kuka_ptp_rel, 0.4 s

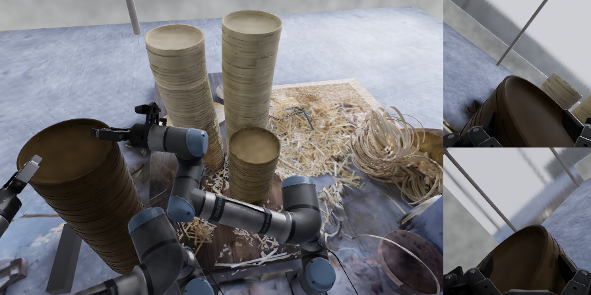R joints -14 -111 -48 -25 84 40, 352 472 794, 35 93 -5, 71 -30 -64, 88. L joints 22 -98 -59 -5 -29 -56, 244 633 796, 98 -11 -15, 1 -77 63, 88. Camera -244 202 1320, 67 -11 -74, -16 -99 0

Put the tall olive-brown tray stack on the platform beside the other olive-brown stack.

R: PTP_REL {A1 -1.32, A2 1.20, A3 -1.68, A4 0.54, A5 1.67, A6 0.03}
R: GRIP(87.5)
L: PTP_REL {A1 0.14, A2 2.44, A3 -2.94, A4 0.39, A5 0.31, A6 0.20}
L: GRIP(87.5)
